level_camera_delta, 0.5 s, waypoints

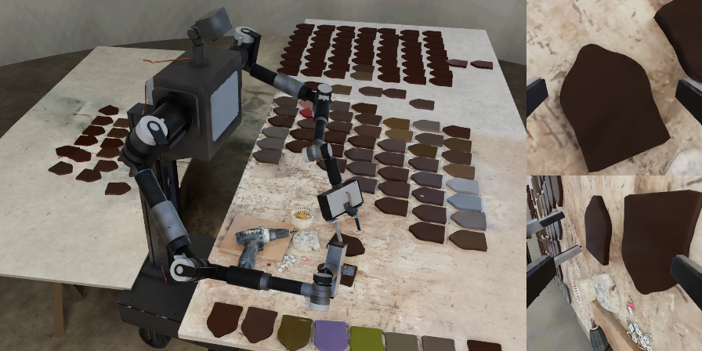R 236 1178 1237, 28 56 78, -19 83 -53, 76. L 293 1197 1408, 28 89 -37, -79 -1 -62, 82. Camera 1267, 0 56 83, 100 0 0

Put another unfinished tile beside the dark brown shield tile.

R500500500500500500501 L500498501500499500500
